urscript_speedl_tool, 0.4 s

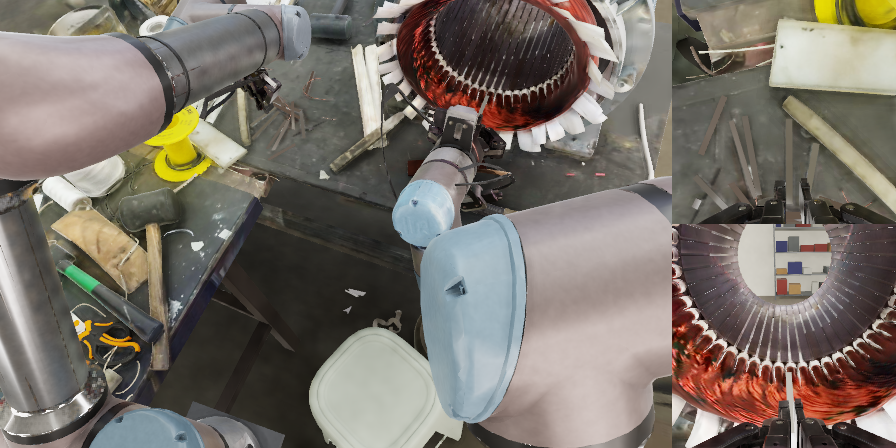R 140 664 562, 38 41 83, 91 2 -42, 5. L -268 710 712, 0 100 0, -79 0 61, 14. Camera 758, -14 86 49, 99 16 0

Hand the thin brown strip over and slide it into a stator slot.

speedl(in_tool([0.001, -0.001, -0.001, 0.00, 0.00, 0.00]), a=5) # right
rq_move(255) # right
speedl(in_tool([0.001, 0.000, 0.001, 0.00, 0.00, 0.00]), a=5) # left
rq_move(215) # left
